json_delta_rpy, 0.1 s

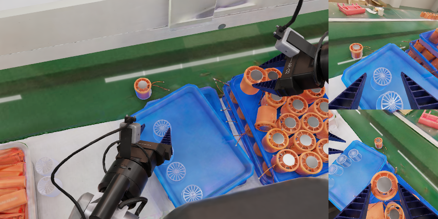R 417 -261 288, 40 57 -72, 81 -59 -3, 54. L 375 5 172, 75 -50 -43, -43 -86 26, 72. Camera 144 31 885, 37 -8 -93, -21 -98 0

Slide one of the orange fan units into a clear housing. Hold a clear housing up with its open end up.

{"right": {"grip": 0.13}, "left": {"position": {"x": -6.9, "y": 3.1, "z": -8.1}, "rotation": {"roll": 4.9, "pitch": -0.7, "yaw": -1.8}, "grip": 0.70}}
